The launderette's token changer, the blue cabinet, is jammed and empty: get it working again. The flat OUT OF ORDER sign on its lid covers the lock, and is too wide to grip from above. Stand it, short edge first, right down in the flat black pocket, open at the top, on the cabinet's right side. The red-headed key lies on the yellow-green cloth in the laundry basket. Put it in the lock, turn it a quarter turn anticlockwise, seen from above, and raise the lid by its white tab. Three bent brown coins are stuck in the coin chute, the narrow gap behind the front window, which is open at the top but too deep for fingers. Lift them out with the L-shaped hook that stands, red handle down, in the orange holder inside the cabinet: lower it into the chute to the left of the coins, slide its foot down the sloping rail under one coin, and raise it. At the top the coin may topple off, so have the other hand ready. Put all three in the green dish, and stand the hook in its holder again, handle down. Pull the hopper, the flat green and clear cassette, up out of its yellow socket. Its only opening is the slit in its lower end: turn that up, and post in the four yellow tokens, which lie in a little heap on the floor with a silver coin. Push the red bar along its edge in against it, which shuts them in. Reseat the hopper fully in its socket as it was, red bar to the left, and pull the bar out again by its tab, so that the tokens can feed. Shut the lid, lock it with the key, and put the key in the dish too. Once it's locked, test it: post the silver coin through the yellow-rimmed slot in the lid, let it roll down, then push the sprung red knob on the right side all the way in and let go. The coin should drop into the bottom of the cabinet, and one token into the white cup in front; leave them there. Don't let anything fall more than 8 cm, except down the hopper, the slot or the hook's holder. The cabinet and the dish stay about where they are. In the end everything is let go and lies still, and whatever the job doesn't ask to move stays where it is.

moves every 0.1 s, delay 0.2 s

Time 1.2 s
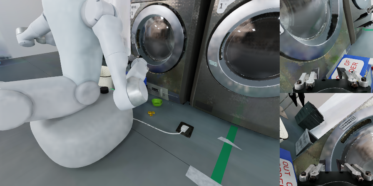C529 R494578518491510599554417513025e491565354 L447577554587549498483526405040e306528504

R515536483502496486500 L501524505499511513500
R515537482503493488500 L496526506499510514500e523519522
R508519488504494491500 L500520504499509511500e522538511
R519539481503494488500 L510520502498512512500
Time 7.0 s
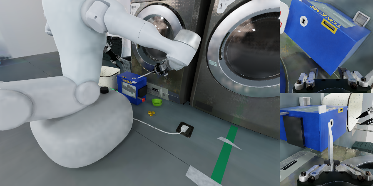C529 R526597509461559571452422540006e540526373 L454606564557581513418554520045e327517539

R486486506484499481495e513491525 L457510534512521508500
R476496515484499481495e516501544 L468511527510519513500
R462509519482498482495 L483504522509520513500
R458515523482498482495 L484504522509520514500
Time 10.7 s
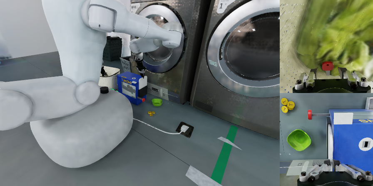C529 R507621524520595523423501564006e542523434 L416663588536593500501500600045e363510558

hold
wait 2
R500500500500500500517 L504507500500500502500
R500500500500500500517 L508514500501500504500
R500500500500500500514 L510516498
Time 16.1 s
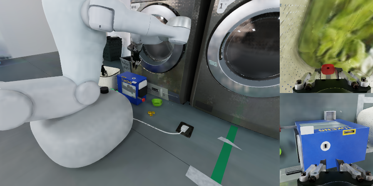C529 R489598524490592538427467560021e547517421 L414655589533595501501499600029e357502557

L500440497498493494490
L503448495496488489490e442489473
L501457495494483487490e440502467
L505458499494479484490
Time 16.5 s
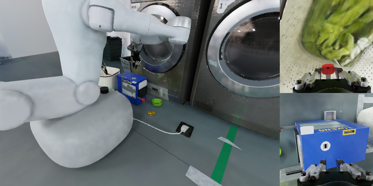C529 R489598524490592538427467560021e547517421 L412633589538592501492502600029e340493550

L508459498494478483490
L507461497494478484490
L513463493492479484490
L517465490491479484490
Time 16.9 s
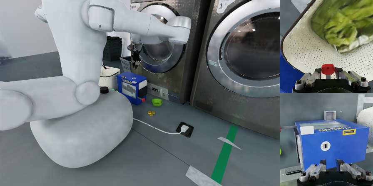C529 R489598524490592538427467560021e547517421 L413617588556582509463515592029e319497535

L523473485489480485490
L527480479486481486490
L530488475484483488490
L530494474483483489490e505493507
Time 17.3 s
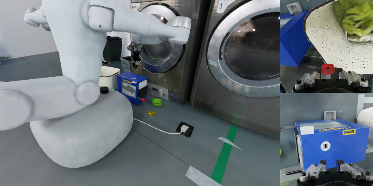C529 R489598524490592538427467560021e547517421 L421606583569571516443540572029e310502525

L531497473482483491490e510490514
L531498472481484492490
L532498472480485493490
L530501471479485495490
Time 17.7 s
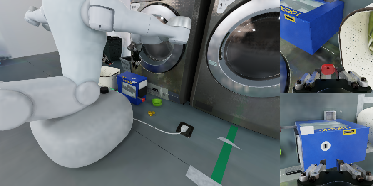C529 R489598524490592538427467560021e547517421 L434603574575564518435564541029e312500527

L531499470478486496490
L532499468477486497490
L533500469477487500490
L534500467476489501490
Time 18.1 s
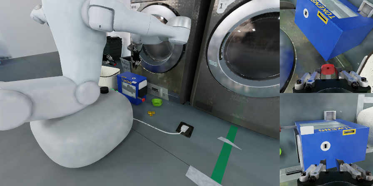C529 R489598524490592538427467560021e547517421 L447602564576564515436576501029e320497536

L537499469476490503490e531500524
L536501469476491505490e534503523
L539499469476493506490
L539502470476494509490
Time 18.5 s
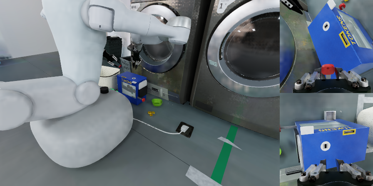C529 R489598524490592538427467560021e547517421 L461603551571570503436567463029e334495547

L539503473477494511490
L538504474478494512490
L537505476478494514490e553510516
L535506476479494515490e552515512
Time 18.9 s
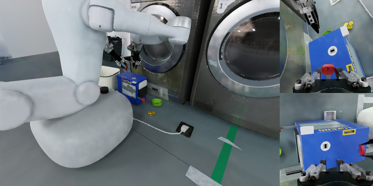C529 R489598524490592538427467560021e547517421 L476604538561577482433538437029e353495556

L531507481482494513490
L526509484485494511490
L516508491489495508490
L511505494493497505490
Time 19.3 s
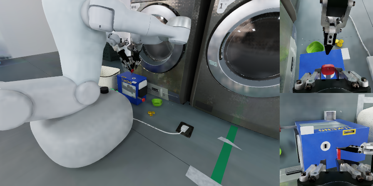C529 R489598524490592538427467560021e547517421 L488607529547581464434505425029e371499561

L505503498497498503490
L502501497
L501500498
L501500498
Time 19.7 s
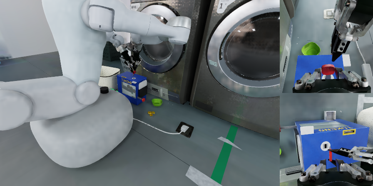C529 R489598524490592538427467560021e547517421 L490608528545580461436498423029e377501561

L501500498
L501500497
L500500498
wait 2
R498508503
R497516506
R498523507
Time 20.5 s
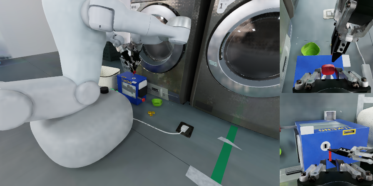C529 R488599525490592539427467560021e547518421 L490608528545580461436498423029e377501561

R499524508499500501500
R499519507
R500514505
R500508502
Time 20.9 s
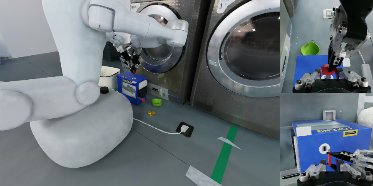C529 R487607528489592539427466560021e545521424 L490609527544581461436498423029e377501561

R499505499
R499503499
R500503499
R500503498
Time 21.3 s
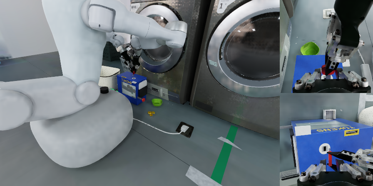C529 R487608529489592539427466560021e545522425 L490608527545580461436498423029e377501561

R499503498
R499502498
R500502498
R500502499
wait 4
R499500499500500500478
R499500499500500500478
R500500499500500500487
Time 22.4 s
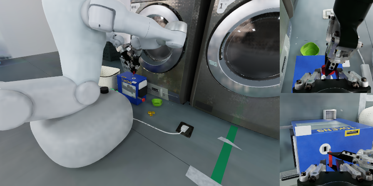C529 R487609529489592538428466560013e545522425 L490608527545580460436497423029e377501561

R499499500500500500494
R499499501500500500494
R499499500500500500494
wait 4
L500500501500500500522
L500500501500500500522
L500500501500500500519
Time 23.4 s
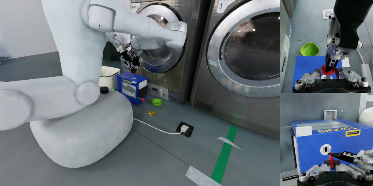C529 R487609529490592538428467560007e545522425 L490608527545580460436497423031e377501561

R502499502 L499501497500501500506
R503499502 L498501497
R503499502 L498501497
R503499502 L499501498
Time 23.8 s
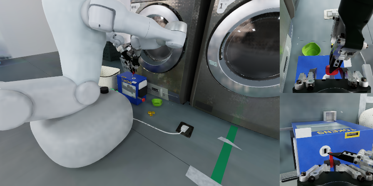C529 R486609528489592538427467560007e545522425 L491608528545580461436498423050e377501561

R502499502 L499501498
R502499502 L495494502
L491487506
R500502501497500495494 L479490520495499494500
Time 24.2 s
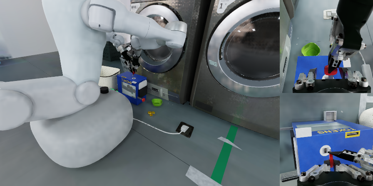C529 R487609528489592538427467560007e544522427 L490607527544580460436498424050e374501561

R498505501492500490494 L468498529491499488500
R493507503488499486494 L464511535490498489500
R492508505486499483494 L471514528490499490500
R491506505489499487494 L481511520493498493500e482519494
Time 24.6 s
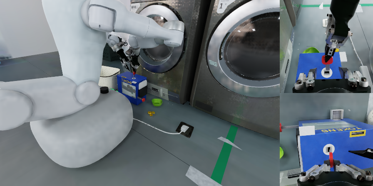C529 R488610528502596528425483564007e541521436 L480605536555569452435499424050e364502559

R491505504493498492494 L487509517497497496500e487515495
R498504501496499496494e492487519 L496501508499499497500
R498502500e498487509 L499500504
L500499502
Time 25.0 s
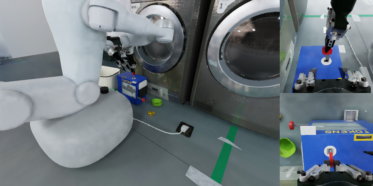C529 R485612530515597517422501563007e535519450 L474608541560561448436499423050e358507557

R500502498
hold
L500500502
hold
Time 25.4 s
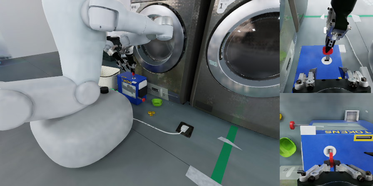C529 R486612530516597517422502563007e534517452 L474607541561561448436499423050e357508557

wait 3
R501503501501501499494
R503505502502501499494
R501505500
R501505499e500488505
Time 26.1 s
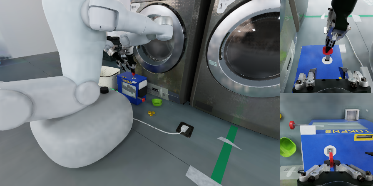C529 R486613530516597518423501564007e534516453 L474608541561561449436499423050e357508557

R500506499e499487507
R500505499
R500506499
R500507500
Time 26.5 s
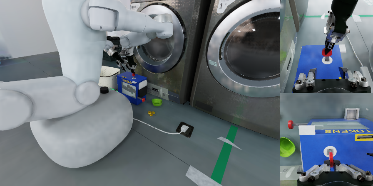C529 R486615530517597518423501564007e534514453 L474608541561561449436499423050e357508557

R500506500
R499505500e498495505
R500506501e497494506
R500505500
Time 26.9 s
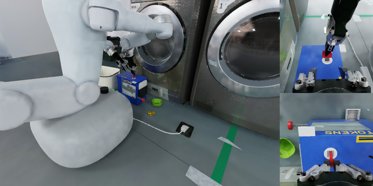C529 R486617530516597518423501564007e534515454 L474608541561561449436499423050e357508557

R500503500
hold
hold
hold
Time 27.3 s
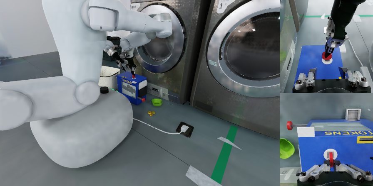C529 R486618530517597518423501564007e534512454 L474608541561561449436499423050e356507557

R499500500500488500494 L490500509502500503500
R499500501500476500494 L480500517505500506500
R499499500500464500494 L465498533510500511500
R498499500500456500494 L453498540512501515500
R498499499501452501494e510481487 L455496541512500514500
R498499499501451501494e507479491 L461497535511500512500e480494493
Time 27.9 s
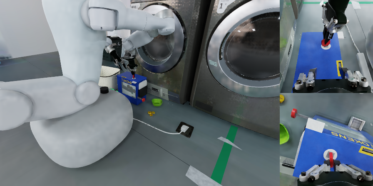C529 R486619530506597523402502518007e536507452 L460608553549575457436498424050e351503556

R498499499500450501494 L473498523508500508500e485500494
R498500499499450500494 L486498514504500504500
R498500499500453500494e484458524 L494499504
R498500499500454500494e479459529 L499499503
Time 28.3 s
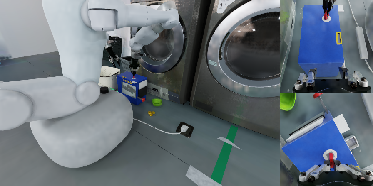C529 R486619530488597522413501451007e537498451 L447608564539585465436498423050e346500554

R498500499500464499494
R498500500499475499494
R497500500500489500494
R498500500e503507497
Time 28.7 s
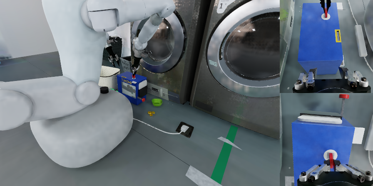C529 R486619530479597513450501414008e532488457 L447607564539586466436499423050e345500554

R497500500500507500493e508511492
R497500501500513501493
R497500501501508501494
R497499500
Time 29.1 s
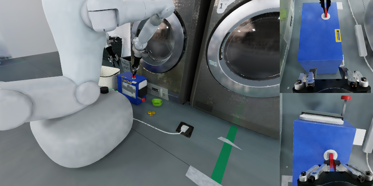C529 R486619530481597514443501418007e533489457 L447608565539586466436499423050e345500554

R497499500
R497499500
R497499500
R497499500
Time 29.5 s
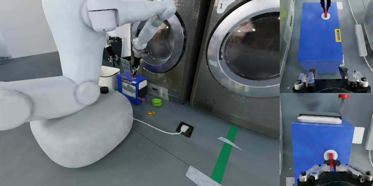C529 R486619530481597515442501419007e534490456 L447608565538586466436498423050e345499554

R497499500
R498500500
R498500500
R498500500
hold
R498500500500500500514
R498500500500500500513
R500500500499499500510
R504501500
R506501501
R504500500
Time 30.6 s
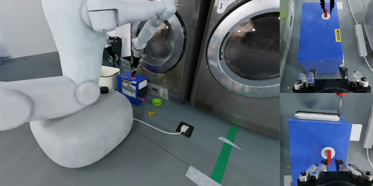C529 R485619530479597515442500418018e534490456 L447608565538586466436498423050e345499554

R503500500
R504489498500501500500
R506478496
R506479490499508510500
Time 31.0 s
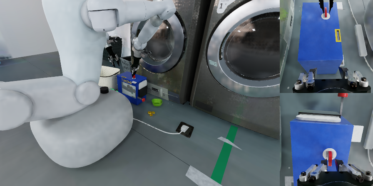C529 R486618530480597515442501419018e535490454 L447608565538586466436498423050e345499554

R504487485498515518500
R509496482497519520500e521510463
R507497483497519521500e518512465
R510499483497519520500
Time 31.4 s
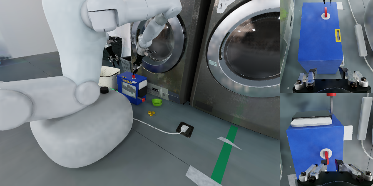C529 R487611525464592517430485430018e540490444 L447608565538586466436498423050e345499554

R511500483497519521500
R510498484498519521500
R510498485498519520500
R509499484499518521500
